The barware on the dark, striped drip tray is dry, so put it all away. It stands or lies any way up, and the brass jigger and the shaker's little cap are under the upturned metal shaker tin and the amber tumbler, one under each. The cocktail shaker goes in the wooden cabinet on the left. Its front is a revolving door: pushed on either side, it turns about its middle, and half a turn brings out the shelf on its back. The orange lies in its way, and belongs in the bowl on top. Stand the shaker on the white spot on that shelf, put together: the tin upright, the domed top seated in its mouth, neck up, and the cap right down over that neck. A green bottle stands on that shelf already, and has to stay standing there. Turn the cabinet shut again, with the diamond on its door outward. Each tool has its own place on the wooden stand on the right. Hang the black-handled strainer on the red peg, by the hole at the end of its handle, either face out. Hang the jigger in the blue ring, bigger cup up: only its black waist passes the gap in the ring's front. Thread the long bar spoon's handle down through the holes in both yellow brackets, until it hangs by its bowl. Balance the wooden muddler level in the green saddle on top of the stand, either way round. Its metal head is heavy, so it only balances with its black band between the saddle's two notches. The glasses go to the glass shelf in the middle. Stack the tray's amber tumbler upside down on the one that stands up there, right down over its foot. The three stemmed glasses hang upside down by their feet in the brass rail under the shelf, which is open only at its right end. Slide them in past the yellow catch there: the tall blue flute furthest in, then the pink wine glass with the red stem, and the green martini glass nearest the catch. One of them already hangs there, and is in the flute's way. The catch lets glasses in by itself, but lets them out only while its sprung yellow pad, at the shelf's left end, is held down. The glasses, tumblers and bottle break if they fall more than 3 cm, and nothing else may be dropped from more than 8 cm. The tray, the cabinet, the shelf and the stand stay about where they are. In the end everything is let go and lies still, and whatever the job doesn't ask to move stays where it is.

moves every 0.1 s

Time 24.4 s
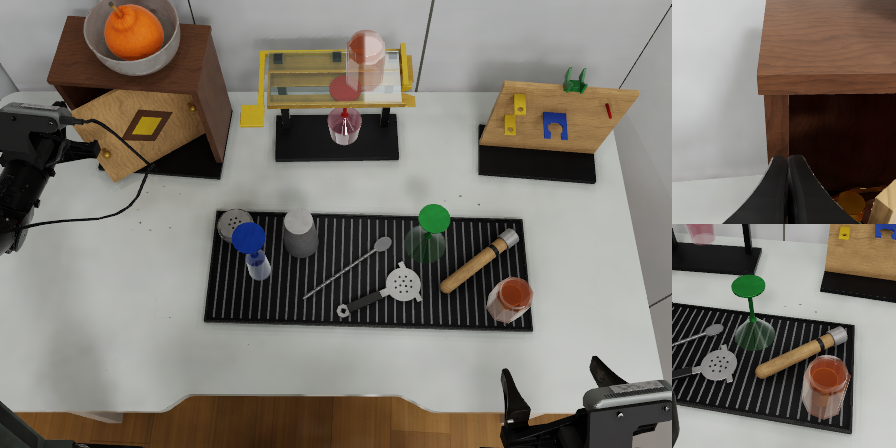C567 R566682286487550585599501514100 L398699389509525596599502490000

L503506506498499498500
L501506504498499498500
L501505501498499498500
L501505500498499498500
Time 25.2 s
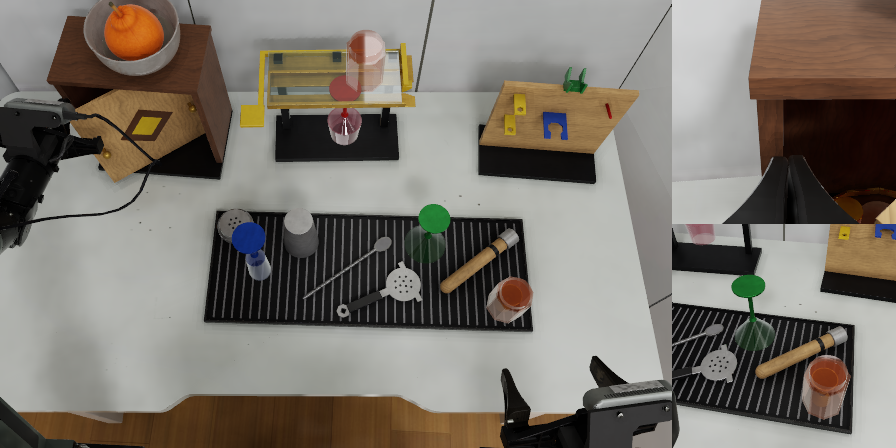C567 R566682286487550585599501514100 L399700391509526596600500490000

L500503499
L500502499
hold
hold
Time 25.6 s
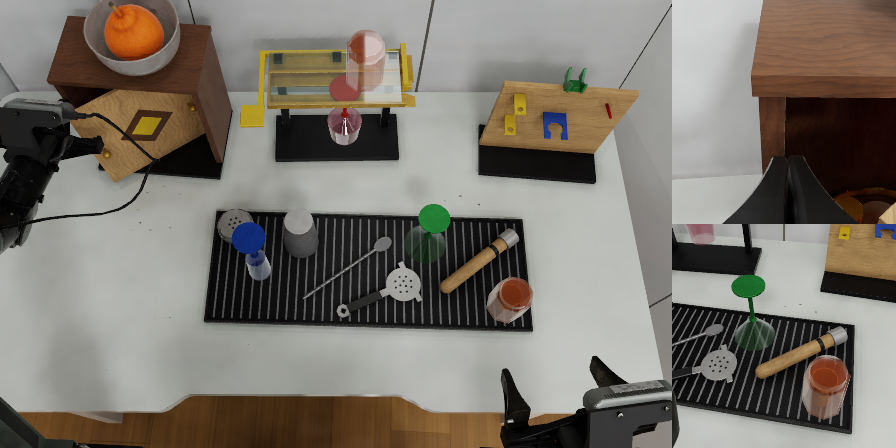C567 R566682286487550585599501514100 L399700391509526596600500491000

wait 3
L504502490
L507502480500500501500
L512499475
L515492475503501503500
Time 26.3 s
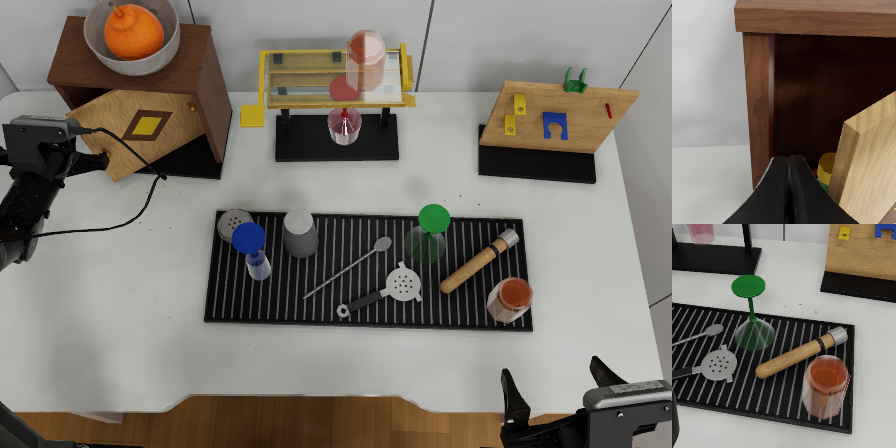C567 R566682286487550585599501514100 L401704384508530595600498492000

L518488477504501502500
L520488479504501502500
L525489481504501502500
L528489483504502502500
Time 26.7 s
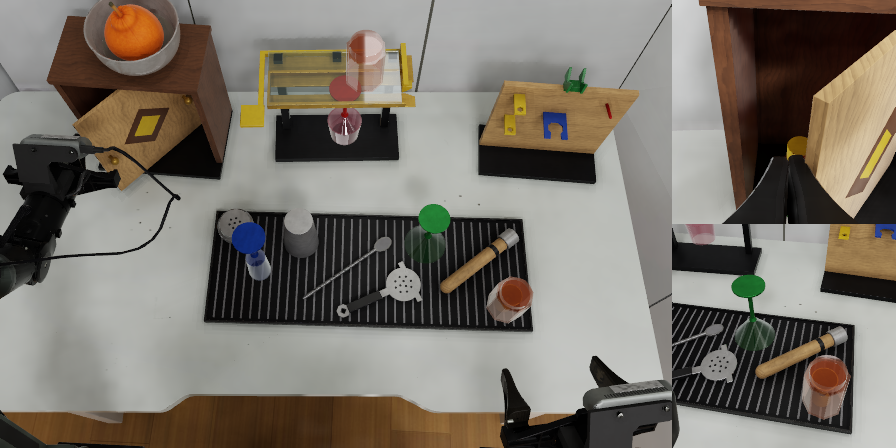C567 R566682286487550585599501514100 L406704377507530595600498494000

L531489486504502502500
L533489489504503502500
L534489492505502502500
L533489493505502502500
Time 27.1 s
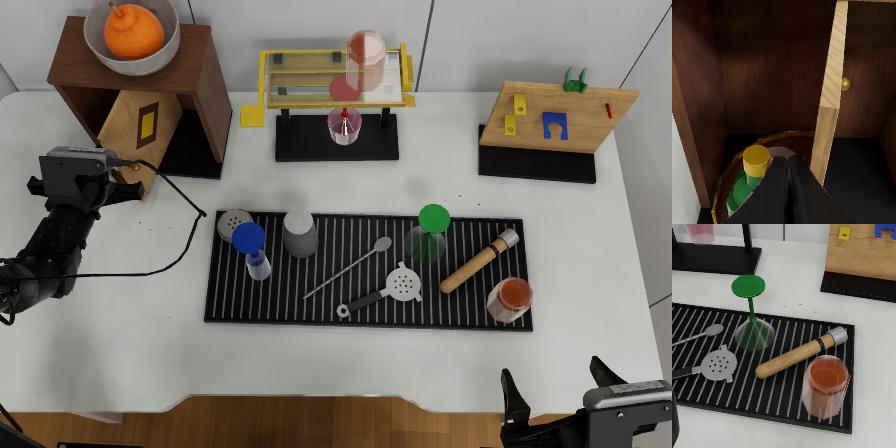C567 R566682286487550585599501514100 L416704373508530595600498492000

L532489498504501502500
L531489502504501502500
L530489507504501502500
L529489511503501502500
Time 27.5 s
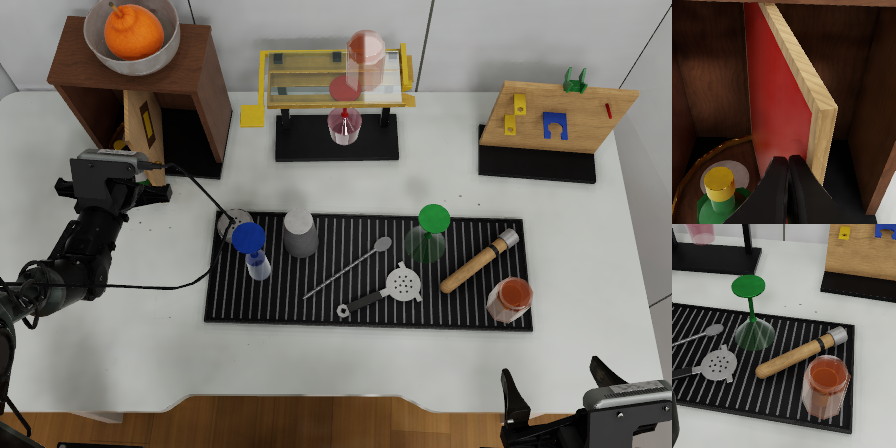C567 R566682286487550585599501514100 L426703372508529595600498492000

L528490517503501502500
L527491521503501502500
L524492524503500501500
L522493526
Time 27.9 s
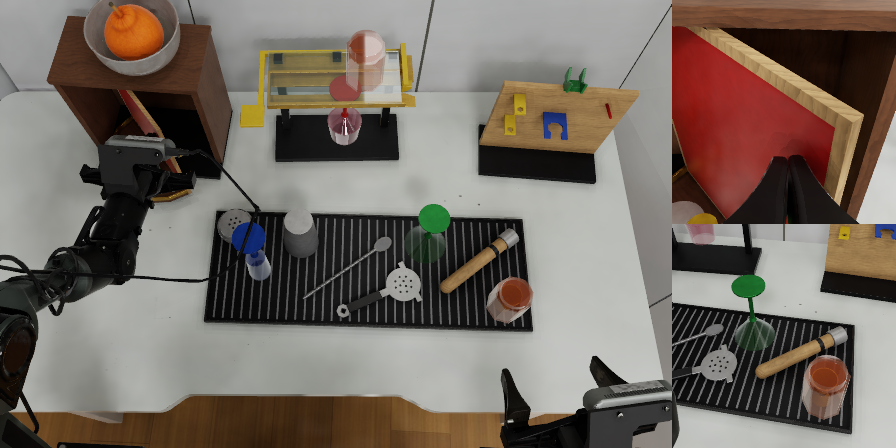C567 R566682286487550585599501514100 L434702378508528596600499492000

L518493528
L515493529
L511493527
L508493524
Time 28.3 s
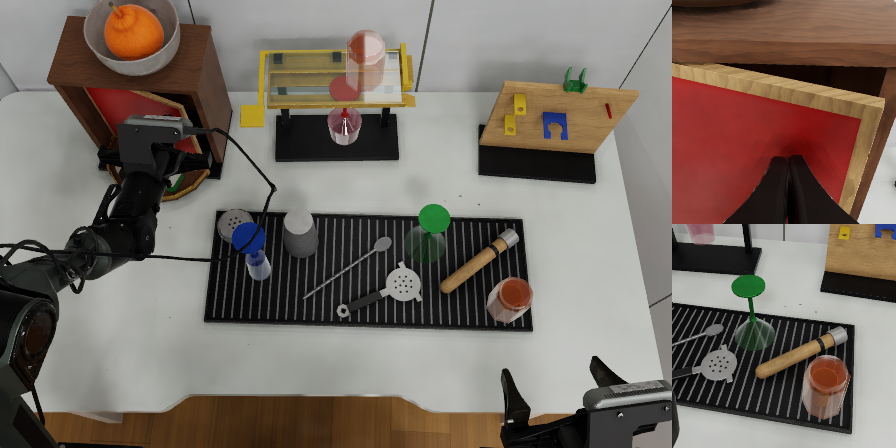C567 R566682286487550585599501514100 L439702386508528596600499492000

L504493520
L502493518
L500493513
L499493509
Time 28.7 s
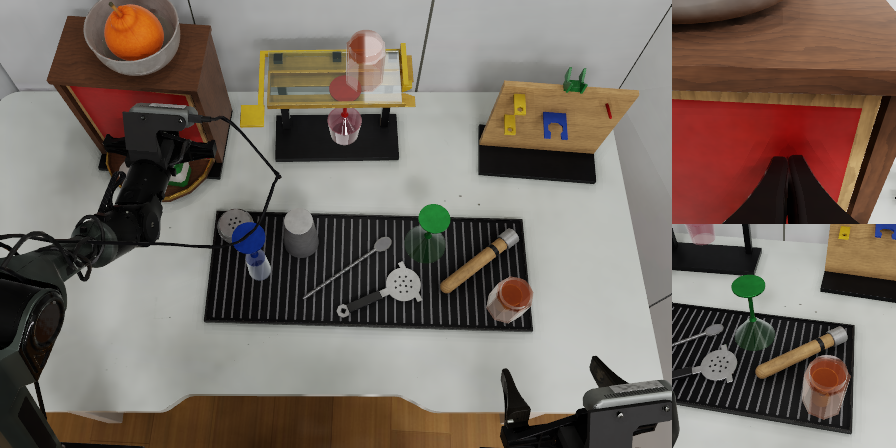C567 R566682286487550585599501514100 L440702390508528596600498492000

L498493506
L498493505
L495493492
L491492479502500502500
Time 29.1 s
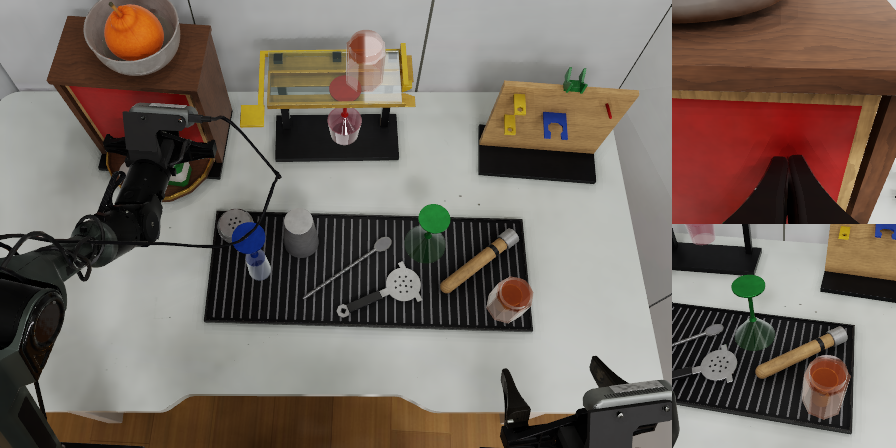C567 R566682286487550585599501514100 L440703389508529595600498492000

L487493467
L484491462
L476492460500501501500
L470492459498502500500
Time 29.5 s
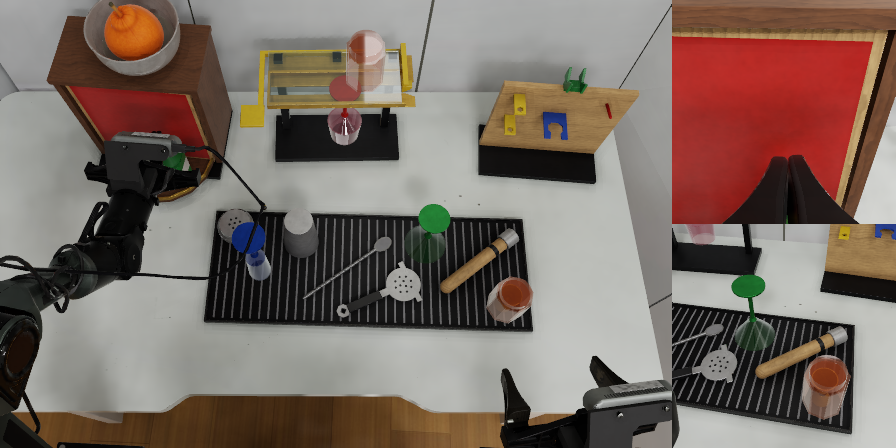C567 R566682286487550585599501514100 L434702376507530595600500492000

L464496456495502500500
L463502453492502501500
L469507456491501502500
L475509460491501502500
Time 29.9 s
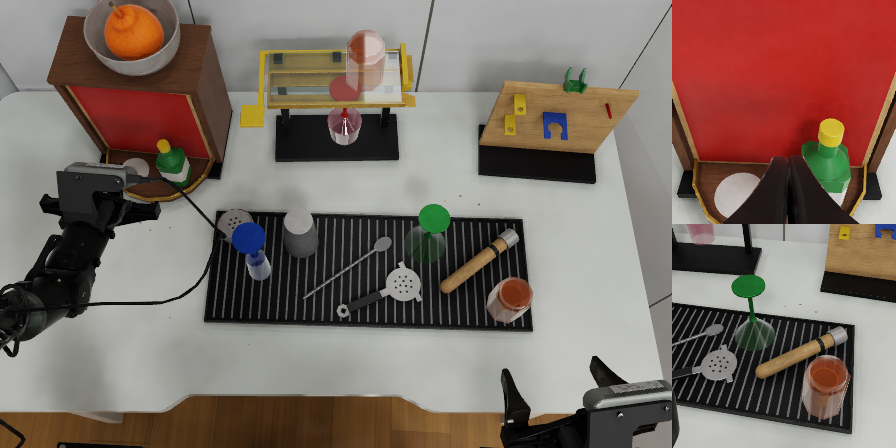C567 R566682286487550585599501514100 L422703362507538592600500492000

L487505475495501501500
L495502487
L500499495
L500498497
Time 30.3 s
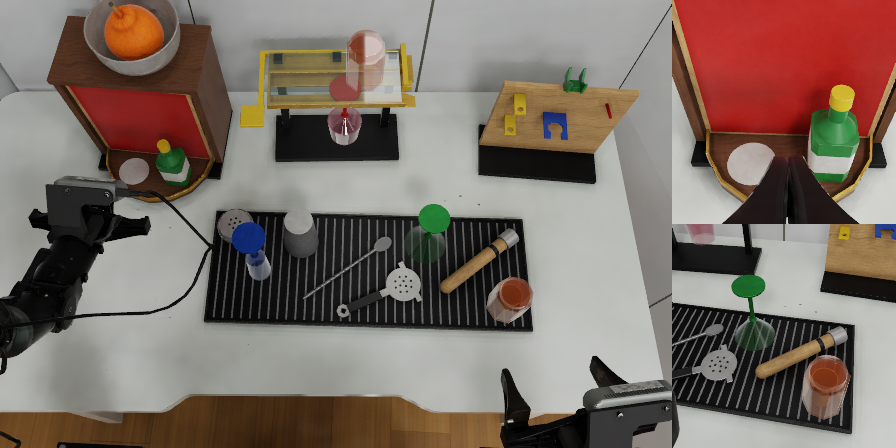C567 R566682286487550585599501514100 L419704358508542591600500492000

L500497498
L500497498
L500498498
hold
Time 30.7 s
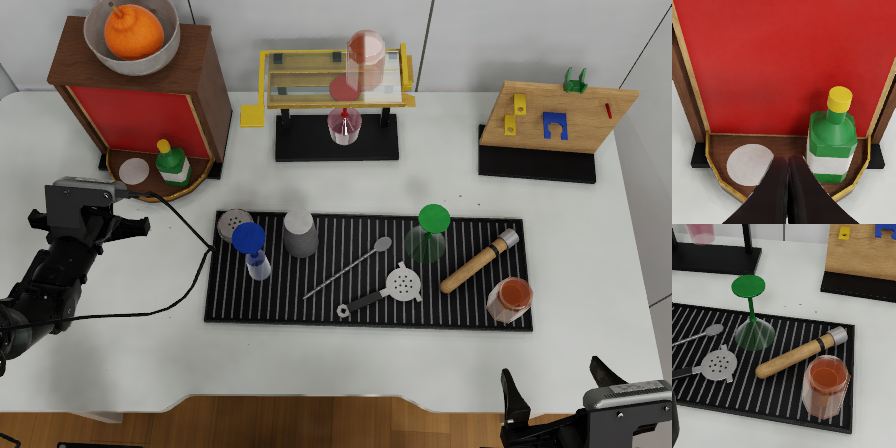C567 R566682286487550585599501514100 L419704357508541591600500491000

hold
hold
hold
hold
R492488510502496502460 L514497513496503501500
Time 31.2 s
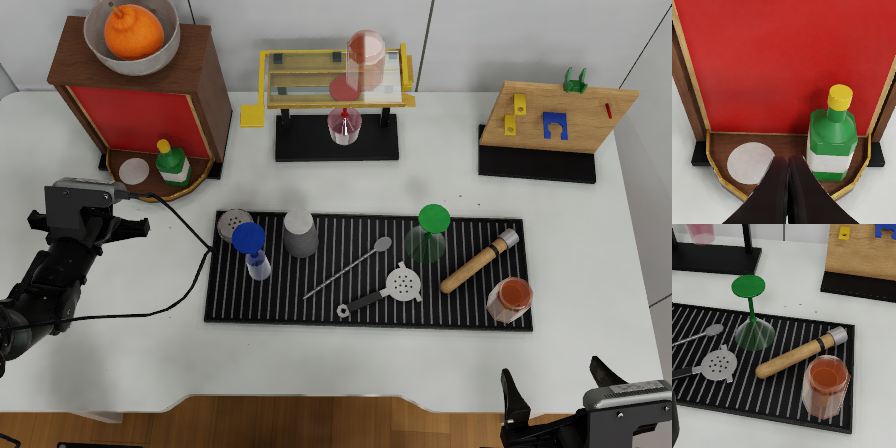C567 R566682286487550585599501514093 L420704357508542591600500491000

R483476520503491503460 L528495525491506502500
R475463532506488505460 L543488535487508504500
R470454540508486506466 L551486538484508505500
R468453545508487507479 L555485538482508506500
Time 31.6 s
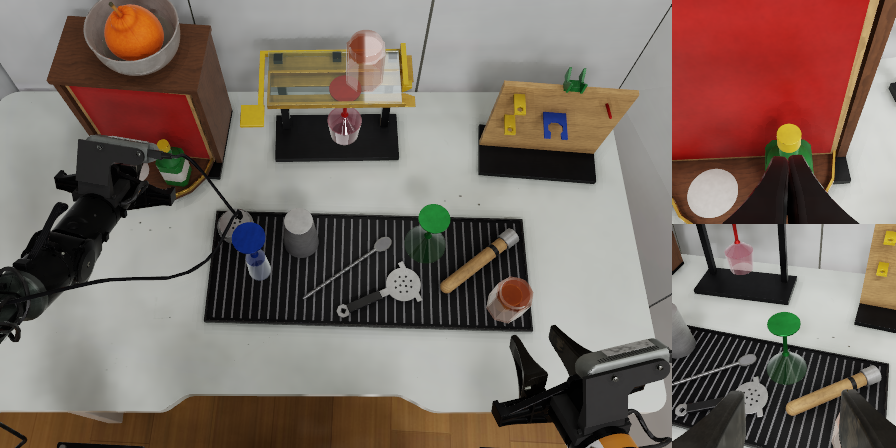C567 R558672295474546585596505526037 L432698369514552584598503483000

R468454548508488508492 L556485537482507506500
R468457551508490508500 L557486536483506505500
R469460553508492509500 L557486535485506505500
R469464555508494509500 L561488525485508503500
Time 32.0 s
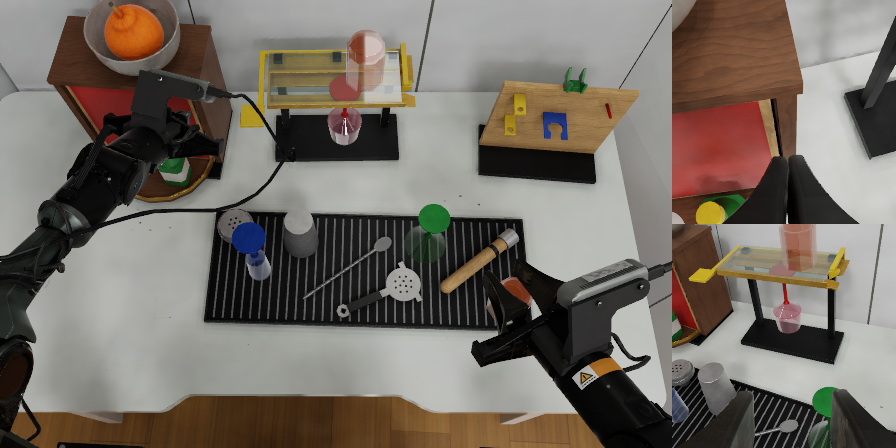C567 R548660310459538583591512539033 L450692382516566573597504475000

R470467556508496509500 L566489516485511502500
R472474558507498508500 L563492504486512500500
R471479560506499508500 L558494497488513500500
R470487561505501507500 L538498495492509500500
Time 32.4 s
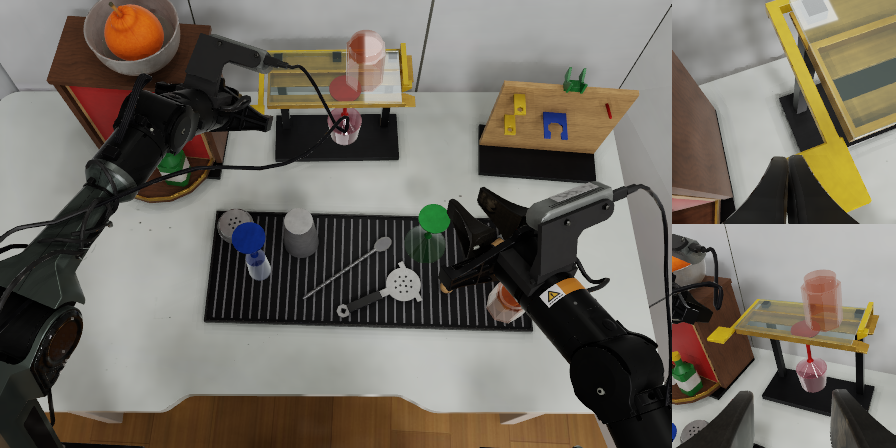C567 R538653329454529584589518542033 L469689385523575562593501464000

R470493561504502506500 L521501496495505500500
R471502561503504505500 L509502498498502500500
R472508560503506505500 L506502499
R473515558503507503500 L506501499
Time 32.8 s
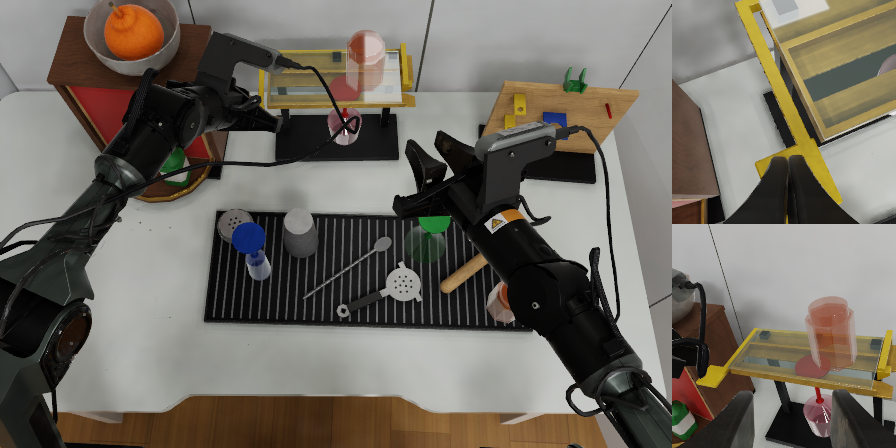C567 R527656348456527586589522539033 L471689385524577560592501462000

R473520556503508502500 L506501499
R474528552502509500500 L505501500
R476533549501510498500 L504501500
R478540544501511496500 L502500500
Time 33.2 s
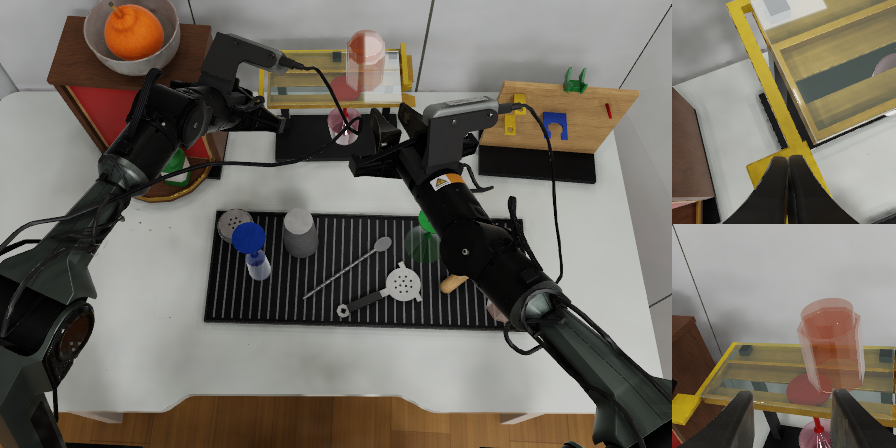C567 R518667365464527589592522531033 L472689385525577559592500461000

R479544541501511495500
R481549535501512494500
R482552531500512492500
R485555524500512491500
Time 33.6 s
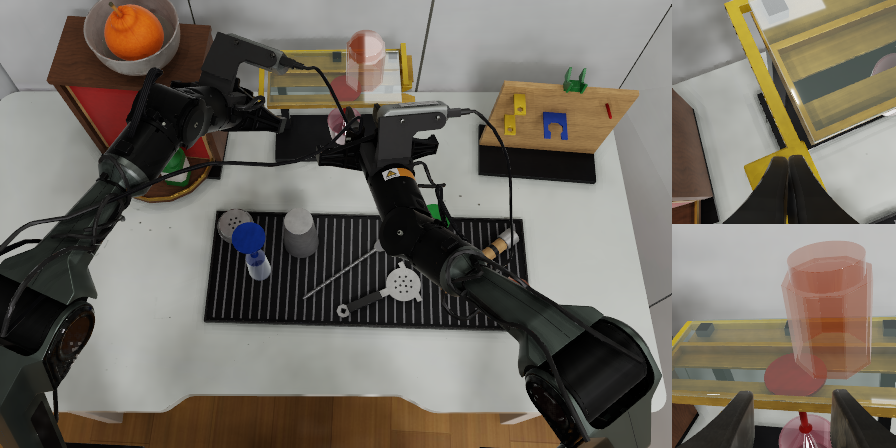C567 R511686376477530592597515519033 L473689385525577559592500461000

R487557520500512489500
R490552514501511489500
R493546510501510490500
R497527506501507493500
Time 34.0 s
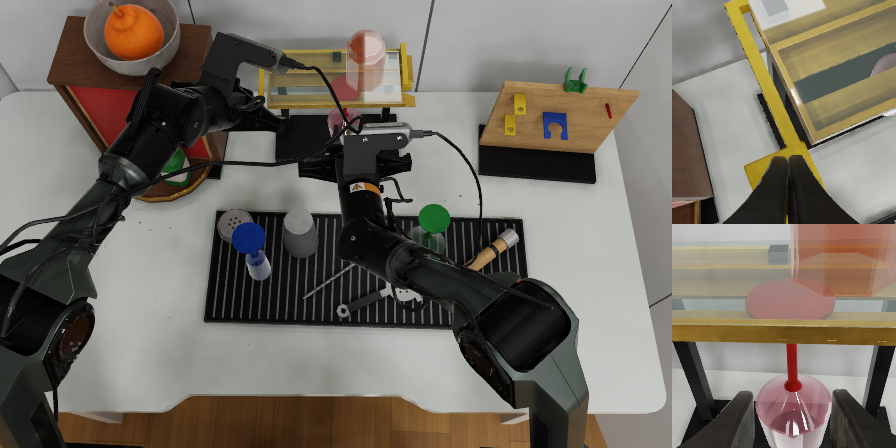C567 R507704380491533594600504508033 L473689385525577559592500461000

R499510503501504497500
R500499502
R500496502
R500496502
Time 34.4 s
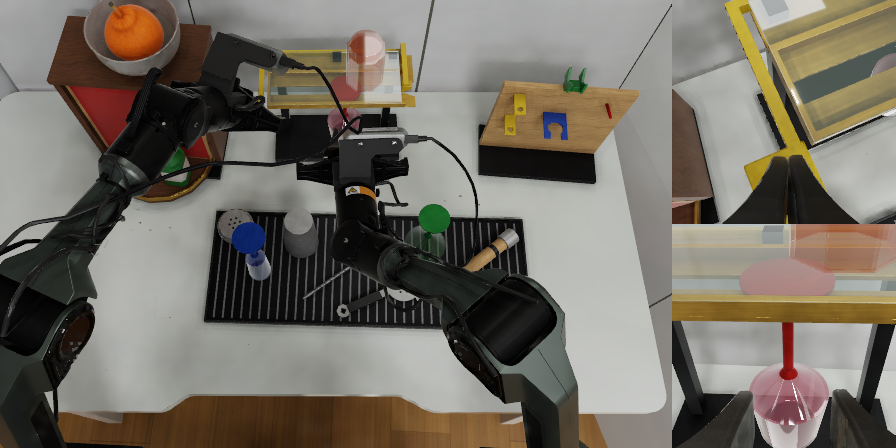C567 R508706380493533594600502506033 L473689385525577559592500461000

R500497502
R499498501
R500499501
hold
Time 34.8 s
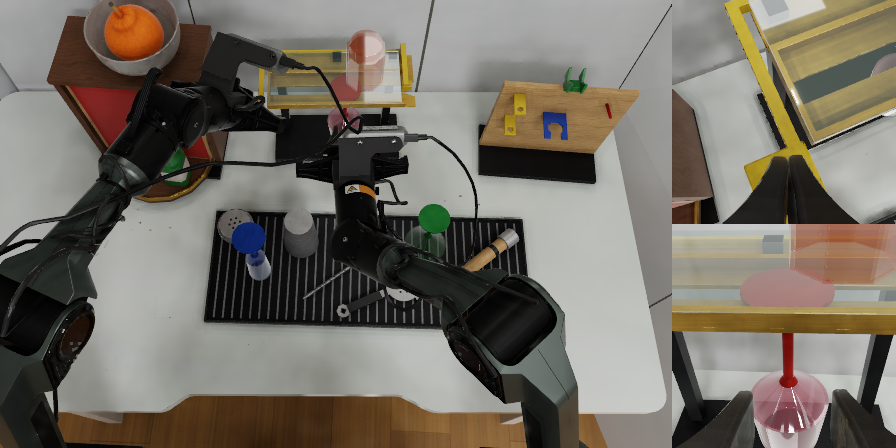C567 R507705381494532594600502506033 L473689385525577559592500461000

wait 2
R500505512 L500508500
R500509523 L501515500
R500508520 L501515500
R501510521499499499500 L501516500
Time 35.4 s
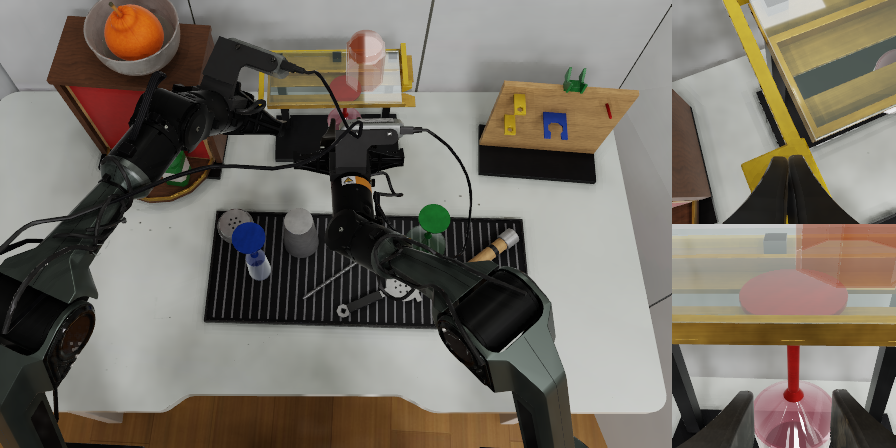C567 R506707385494532595600503505033 L473692384525577559592500461000

R500509520 L500514500
R499508520 L500513500
R500507515 L500510500
R500506513 L500511500
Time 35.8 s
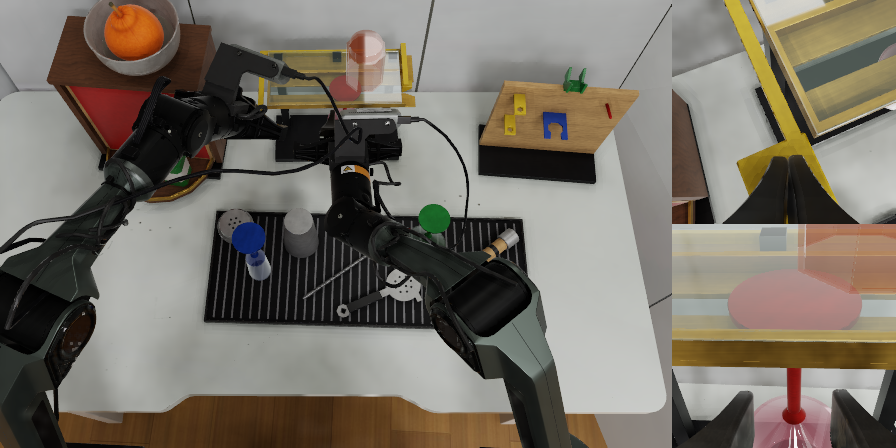C567 R506709391494532594600502505033 L473694384525577559592500461000

R500505512 L500512500
R500504511 L500512500
R501503508 L500510500
R501503507 L500510500
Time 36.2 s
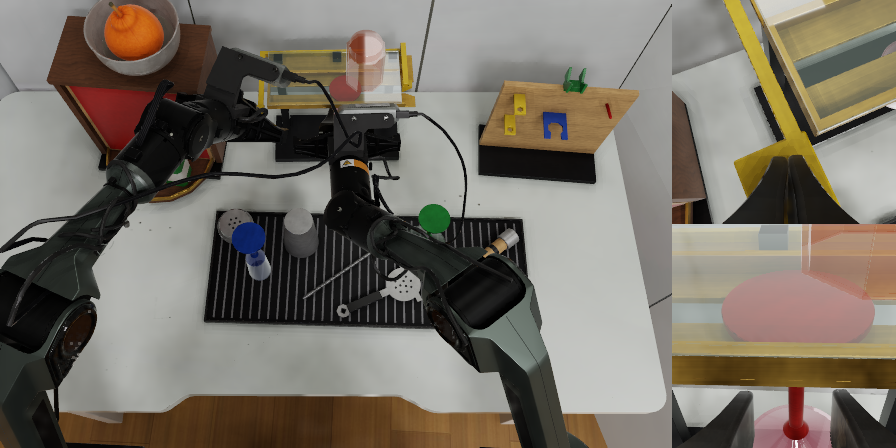C567 R506711394494532594600502505033 L473696385525576559592500461000

R501504508 L499511500
R500505509 L499514500
R501504509 L499513500
R501503506 L499511499
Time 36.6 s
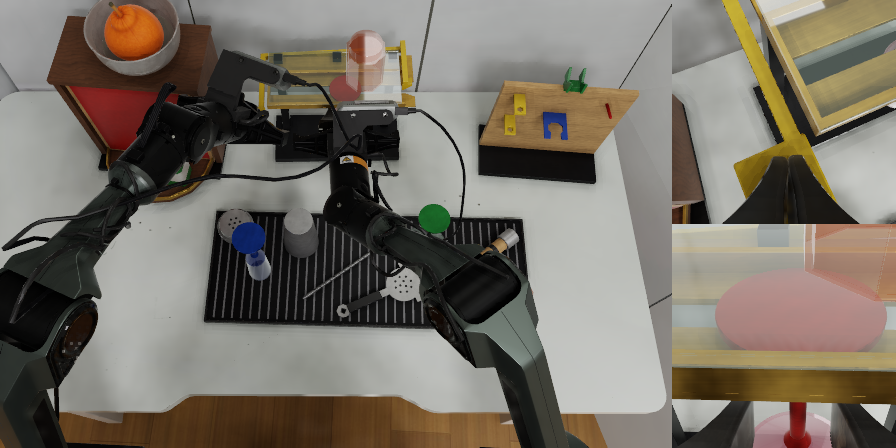C567 R506712396494532594600502506033 L473698385526576560592500461000

R501501504 L499509499
R501500502 L498508499
R501500502 L498507499
R501501502500499499467 L498507499
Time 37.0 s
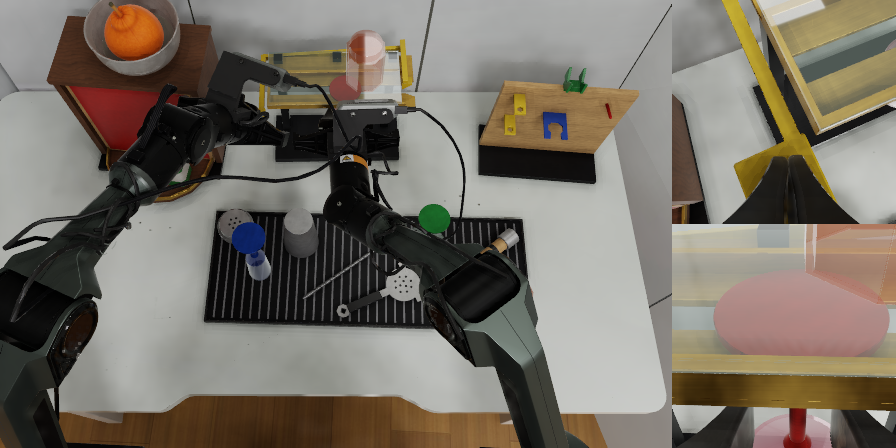C567 R506712396494532594600502506026 L473698385526576560592500461000

R501501502500499499467 L498506499
R501500501500499500481 L499505499
R501500501499499500494 L499503500
R501501500499500500494
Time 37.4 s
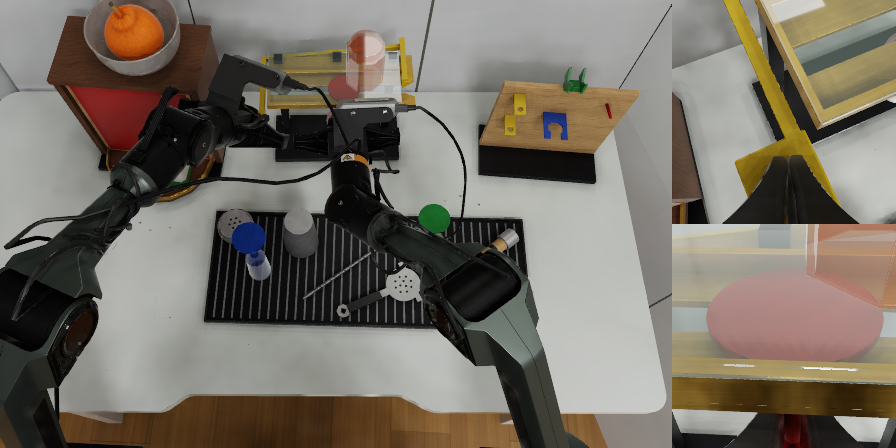C567 R506712397493532594600501507007 L473700384526576559592500461000

R501501500499500500494
hold
hold
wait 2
R510499499
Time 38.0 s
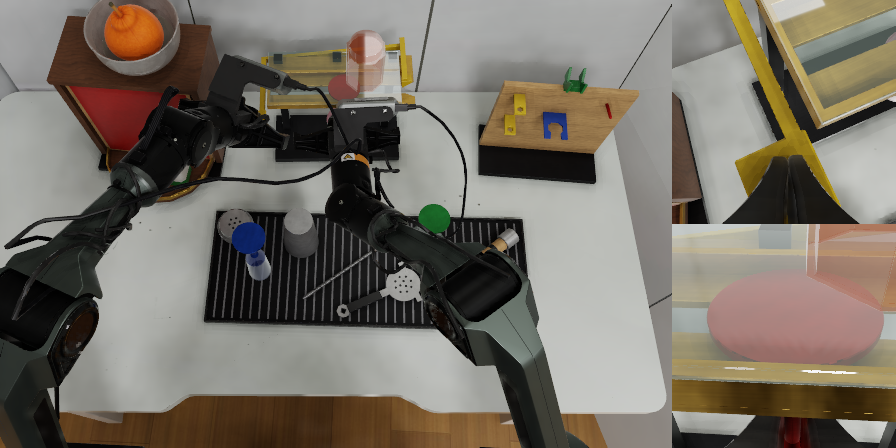C567 R506712397493533594600501507007 L473700384525577559592500461000

R519498499
R531498500
R538498500501501501494
R540499500
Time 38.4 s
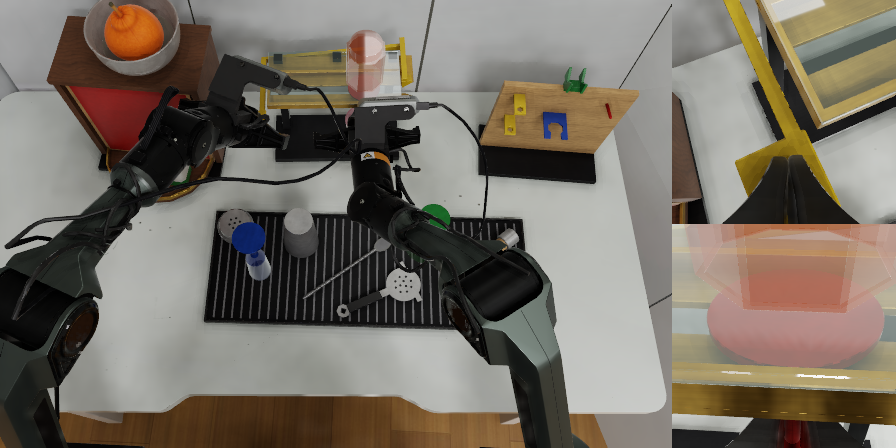C567 R515712397493534594600500507007 L473700384525577559592500461000

R539498500
R538498500
R538498499
R536498499
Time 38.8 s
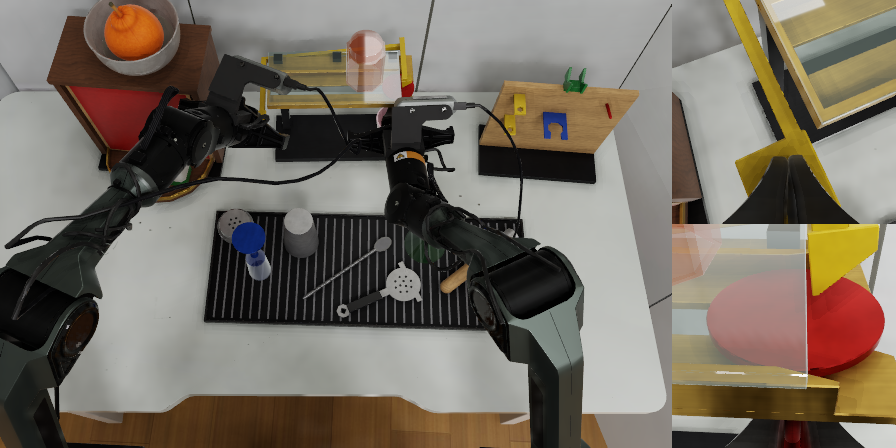C567 R528712397494534594600501506007 L473700384525577559592500461000

R534498499
R532498499
R531498499
R531494494502498500494
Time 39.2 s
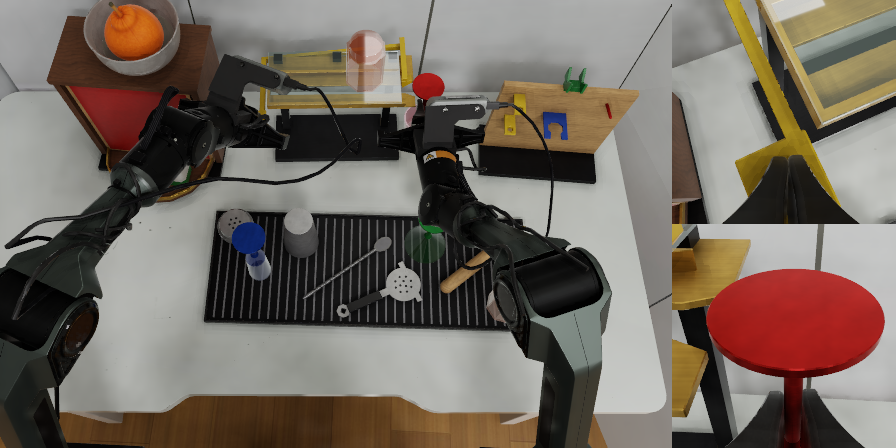C567 R540712397494534594600501506007 L473700384525577559592500461000

R530491489
R525482479503497499494
R520473473505496499494
R517469468505495499494
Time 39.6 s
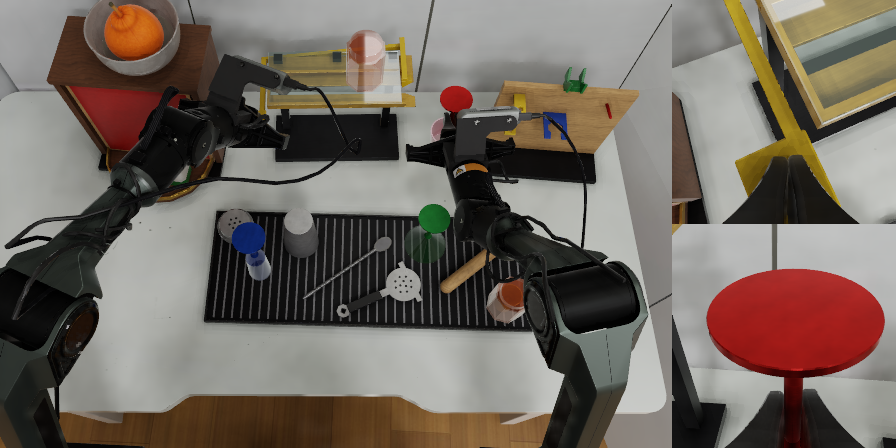C567 R550711390492536593600499508007 L473700384525577559592500461000

R510473478506497500494
R513480479506497500494 L500493500
R518486476505496499494 L500486500
R524489471505496499494 L500480500
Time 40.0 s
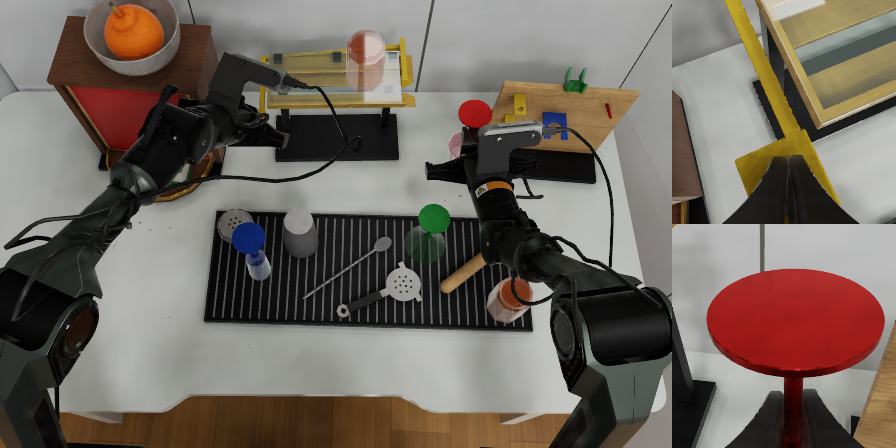C567 R556708381490536593599497511007 L473699384525577558592500461000

R516488480505497500494 L500483500
R518494490506497500494 L500481500
R523502498506498500494 L500478499
R530508500506498500494 L500474499
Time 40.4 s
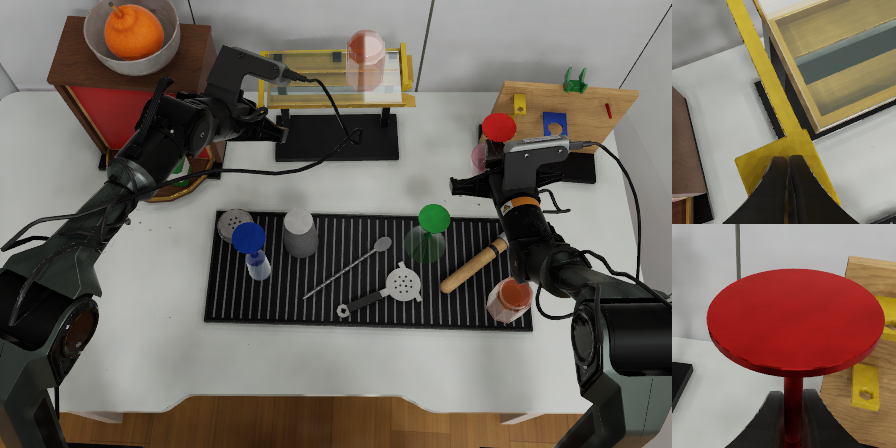C567 R565709377490535593599495512007 L473696384525578558592500461000

R522509500504498500494 L500477499
R519514498503497502494 L499472495
R519518498503496503494 L497467490503501499500
R523523497503496504494 L496462487503501499500
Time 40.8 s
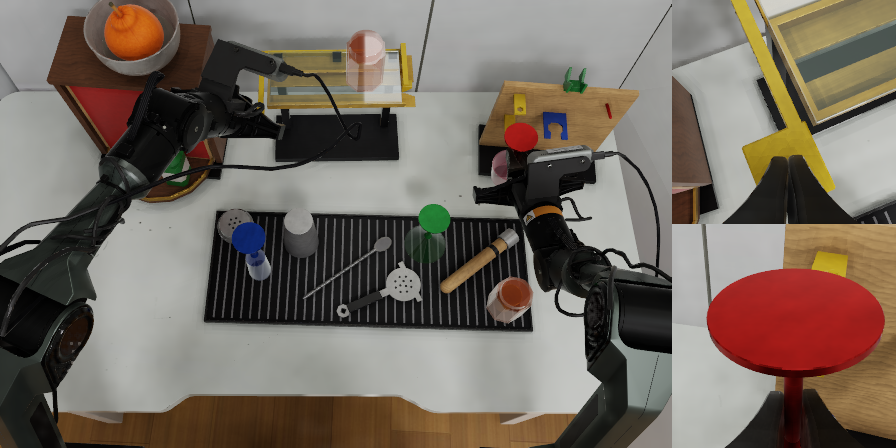C567 R575716377489534593599495513007 L472690382524579557592500461000

R517517497502497504494 L497466490503501499500
R512515496502497505494 L497469489
R508512496503496505494 L497470489
R508512496503496505494 L497470489503501499500
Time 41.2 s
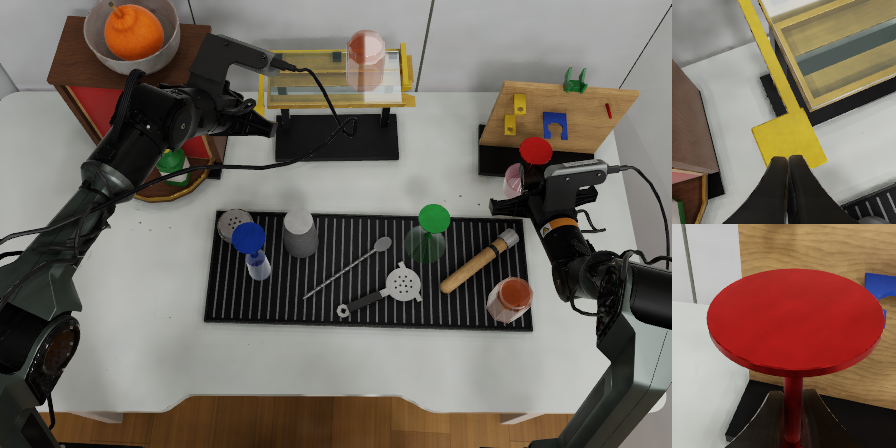C567 R582723375487536593599498515007 L470684379524579557592500462000

R505509496503497505494 L498473491503501499500
R501507499503497504494 L500479494503501499500
R497505501504498503494 L501484497503501499500
R496504502504498503494 L502487499503502499500
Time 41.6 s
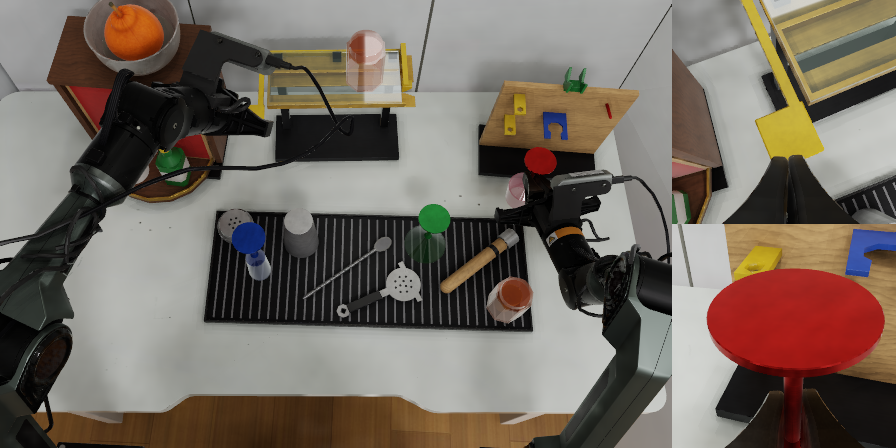C567 R584728373485536592599501515007 L469681377524578557592500462000

R496499503504498502494 L502487499503502499500
R497498503504498501494 L502487499503501499500
R496499503504498501494 L502487499503501498500
R496500504505498501494 L502489499
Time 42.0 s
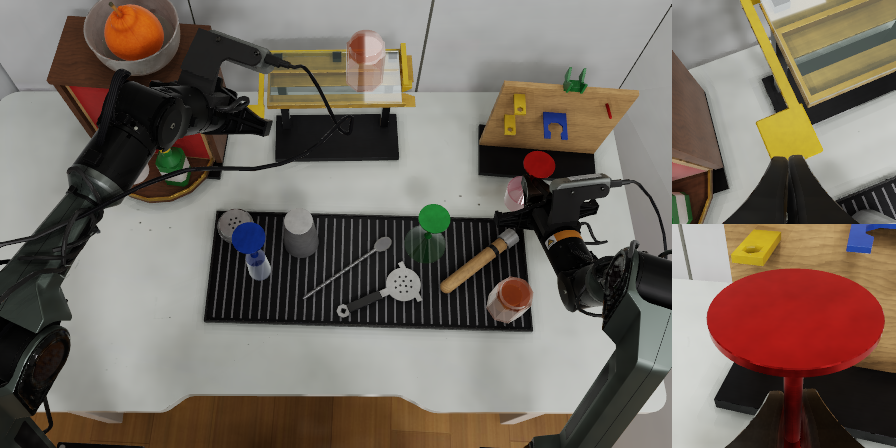C567 R584730373485536592599501516007 L469679377525578558592500461000

R496501504504499501494 L503492500
R496499503504499501494 L502496501
R496499502503499501494 L502499501
R496499502
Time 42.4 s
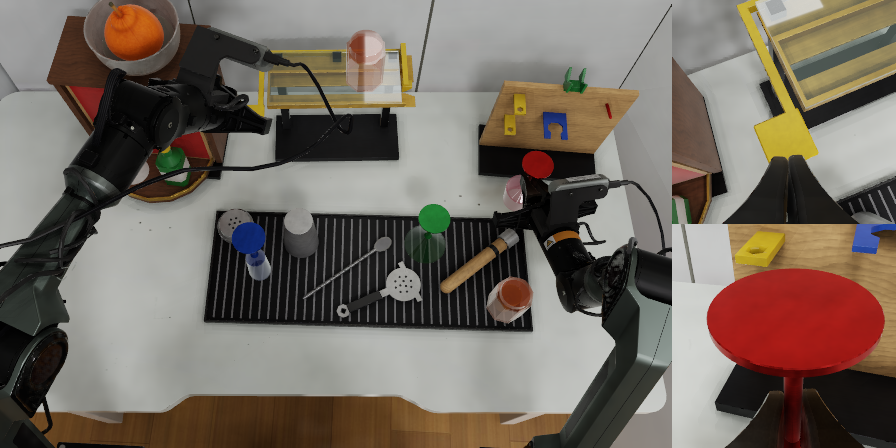C567 R584731373484534593599501517007 L469678377525577559592500461000

R496499502
R497499502
R497499502
R497499502
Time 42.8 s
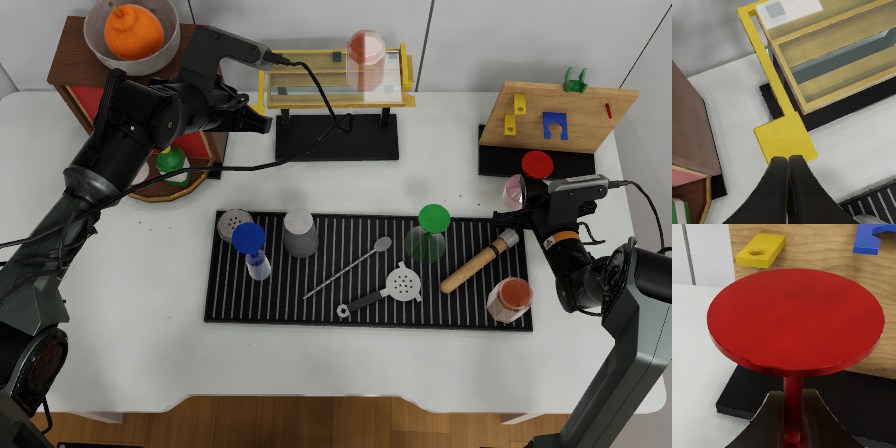C567 R583731374484533593599501517007 L470677377526576559592499461000

R497499501
R498499501
hold
hold
R500500500500500501522
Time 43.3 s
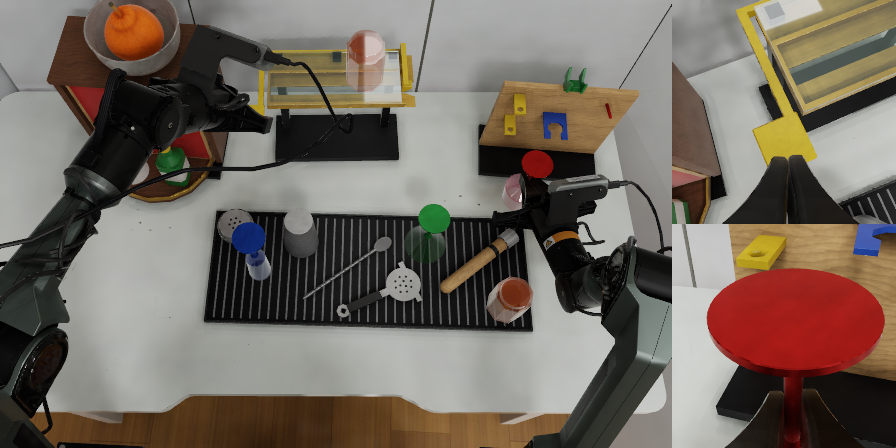C567 R583731374484533593599501517009 L470677377526576559592499461000

R500500500500500501522
R500499500500500501516
hold
hold
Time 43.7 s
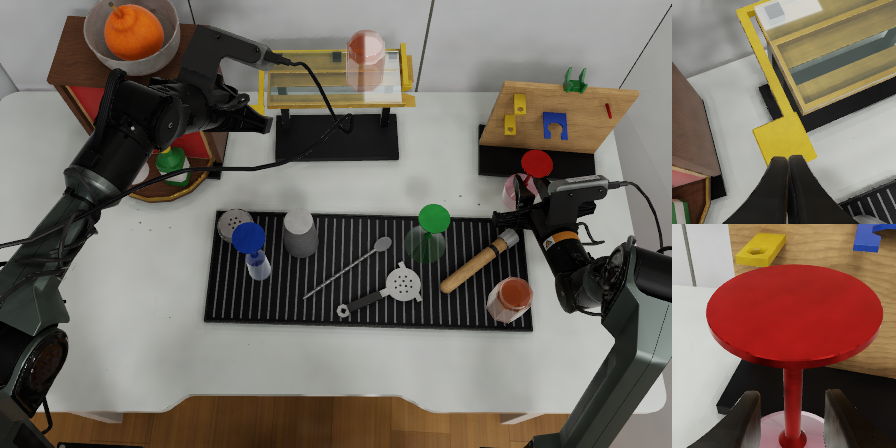C567 R583731374484533593599502517028 L470677377526576559592499461000

hold
hold
hold
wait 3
R501495487 L483496492
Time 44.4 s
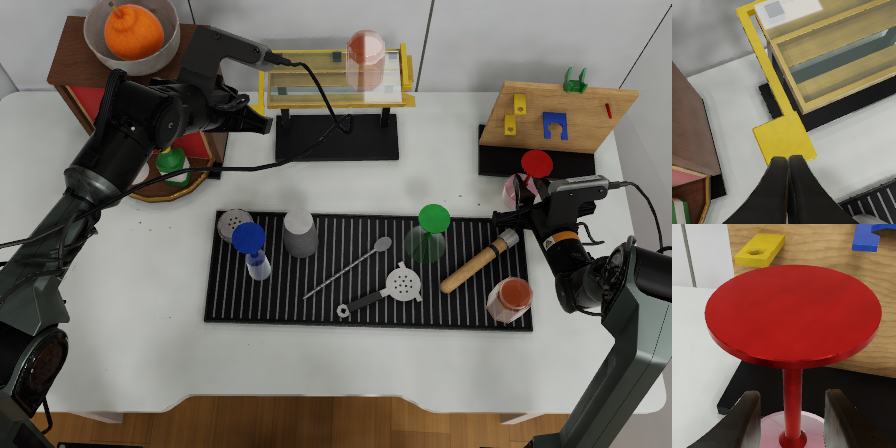C567 R583731374484533593599503516028 L470678377526577559592499460000

R503491474 L467492485501499498500
R498485463500499499500 L452489474503498497500
R495481458500498499500 L443486469505497495500
R482475455500496498505 L443489463506496495500
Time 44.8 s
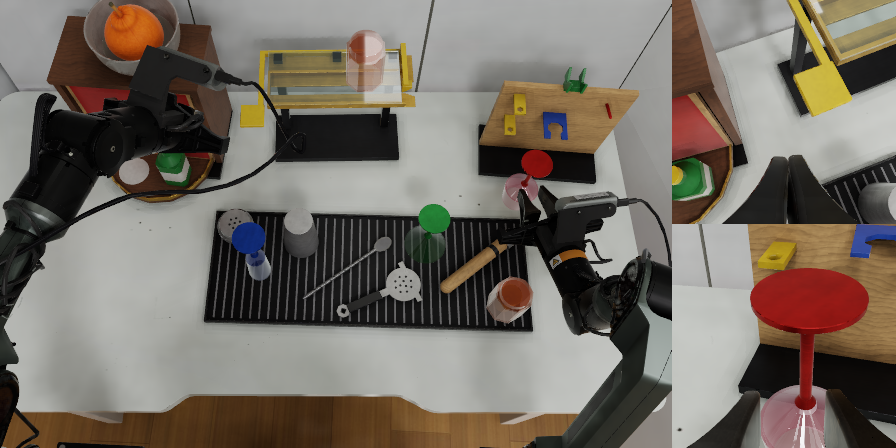C567 R582725363483532593598503517029 L455675367527574561593497462000

R471471452500494499505 L445493460507496496500
R465471449500493499500 L448499457507494497500
R462474447500493499500 L450503454508493497500
R455478453500491498500 L453509452508492498500
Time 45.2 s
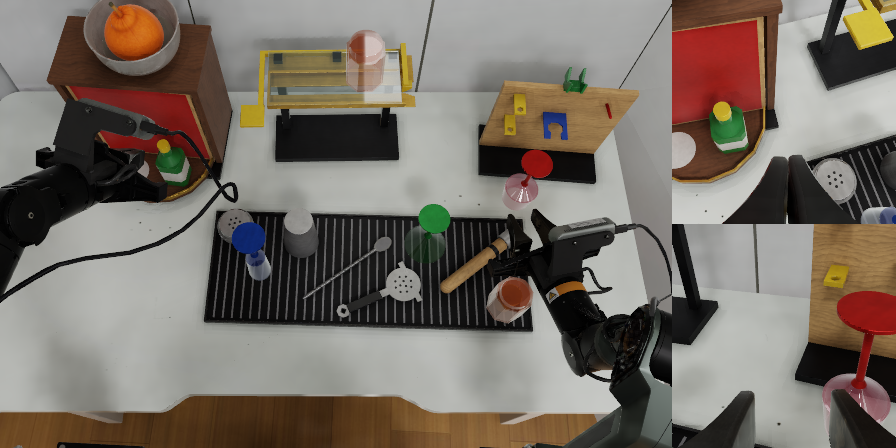C567 R573715347477531592597502523032 L438675351526568568595496468000

R448480461500489497500 L456512451509491499500
R444484487500487496500 L459518451509489500500
R444488509499487494500 L461523451509488500500
R445490523498489496500 L467525457508489501500
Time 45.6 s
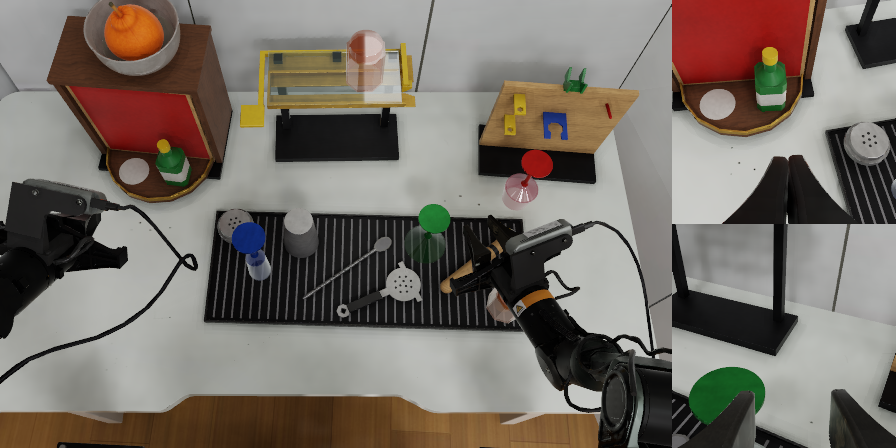C567 R553708343463531588592497540032 L425681334518561577598498479000

R445488528499490497500 L473524464507490501500
R443487524499491499500 L484514479504493501500
R440488519499491500500 L492505491502496501500
R438491512497491501500 L496499499
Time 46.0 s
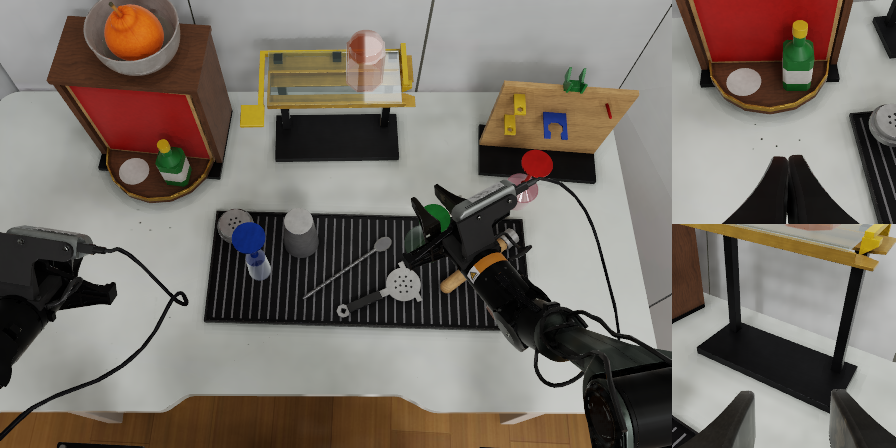C567 R533701351452529583586495551032 L420686326512558581599500486000

R437493507496491501500 L497499501
R437496498495491501500
R436500491495491501500
R438511484495490501500
